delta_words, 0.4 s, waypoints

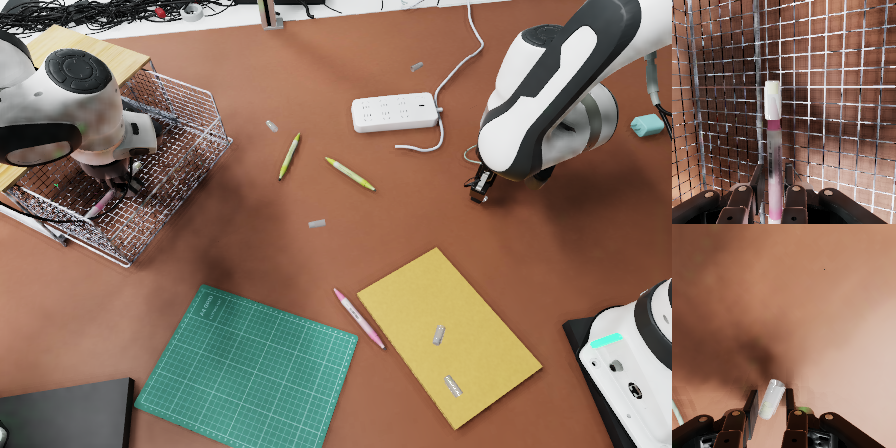R 268 701 508, 0 100 0, -52 0 -85, 27. L -453 663 505, -37 91 17, 82 41 -40, 21. Camera 716, -2 85 53, 100 3 0

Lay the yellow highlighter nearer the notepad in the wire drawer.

R left 8 up 55 away 3 tipaway 2 ccw 4 tipleft 1 close 27 L right 35 up 87 near 17 tipaway 2 ccw 9 tipright 5 open 20
